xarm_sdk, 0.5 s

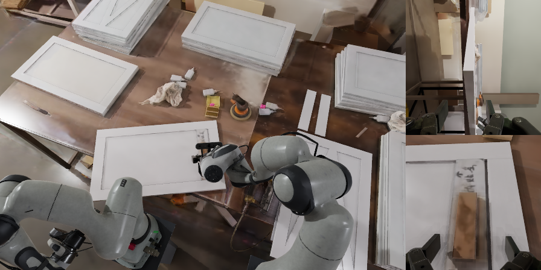R 438 149 29, 52 25 -82, 43 -90 0, 88. L -3 542 7, 100 -10 0, 0 0 100, 56. Camera -43 -15 1203, 44 17 -88, 36 -93 0
right.set_servo_cartesian([438.0, 149.0, 29.3, -179.8, -35.0, 25.5])
right.set_gripper_position(850)
left.set_servo_cartesian([-3.1, 541.5, 7.3, 90.2, 0.1, 84.4])
left.set_gripper_position(538)

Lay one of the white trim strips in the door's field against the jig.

right.set_servo_cartesian([436.8, 151.4, 31.8, -179.9, -34.7, 25.7])
right.set_gripper_position(847)
left.set_gripper_position(531)
